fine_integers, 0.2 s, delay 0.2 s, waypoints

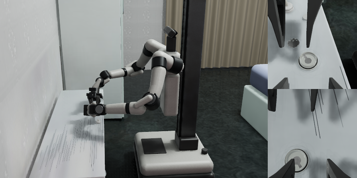R 525 -15 35, 9 72 -68, 99 -13 0, 31. L 514 58 45, -11 -89 -44, -99 13 0, 39. Base. Camera 416 1811 826, -8 -94 -34, -100 9 0
52456,-1532,3508,-18648,-16367,-8044,3143,51449,5828,4531,14217,-16121,8848,3921,0,0,0

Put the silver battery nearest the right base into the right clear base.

53110,-5603,3508,-18718,-16246,-8166,3276,52041,3368,4331,14085,-16209,8827,3847,0,0,-4
